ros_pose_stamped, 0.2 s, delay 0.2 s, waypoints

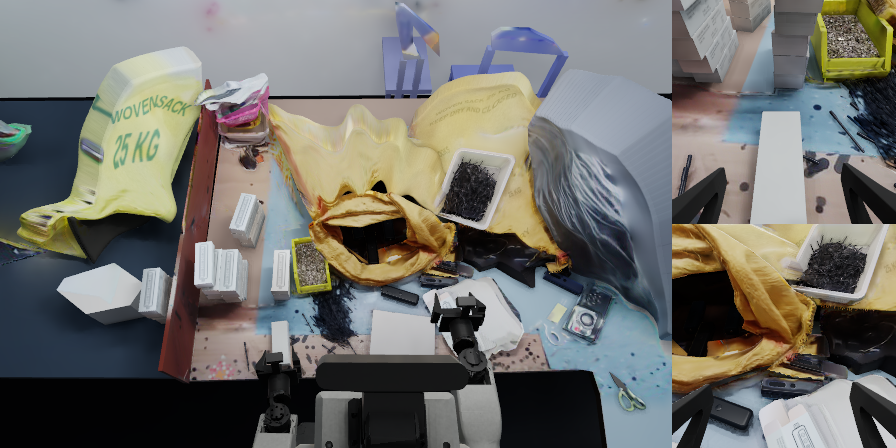R 447 -247 235, 94 0 -34, 1 -100 1, 89. L 331 238 98, 90 10 -43, 11 -99 0, 75. Camera 55 57 1388, 47 1 -88, 0 -100 -1
right_pose: {position: {x: 0.4471, y: -0.2469, z: 0.2347}, orientation: {x: 0.819, y: 0.005, z: 0.573, w: 0.001}}
right_gripper: {position: 0.0890}
left_pose: {position: {x: 0.3308, y: 0.2384, z: 0.0977}, orientation: {x: -0.846, y: -0.045, z: -0.531, w: 0.030}}
left_gripper: {position: 0.0753}

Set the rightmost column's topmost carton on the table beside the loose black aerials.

left_pose: {position: {x: 0.3180, y: 0.2330, z: 0.0832}, orientation: {x: -0.848, y: -0.045, z: -0.527, w: 0.029}}
left_gripper: {position: 0.0757}
